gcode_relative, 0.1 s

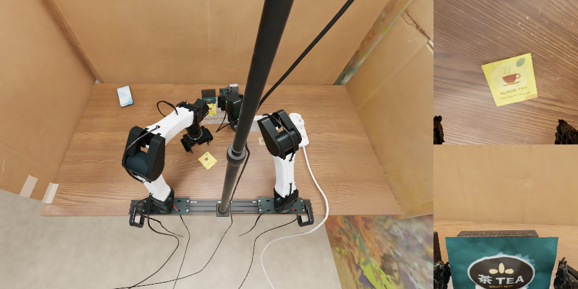R 529 -32 155, 97 5 -25, 5 -100 -1, 68. L 250 109 113, -7 -13 -99, 46 -88 9, 76. Camera -170 41 899, 48 -1 -88, -1 -100 1

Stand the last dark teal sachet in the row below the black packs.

T1 G91 G1 X-2.7 Y-1.4 Z-14.1 A-0.3 B1.1 C0.0 S62.6
T2 G91 G1 X-0.9 Y-0.1 Z-9.2 A0.3 B0.7 C0.7 S75.8
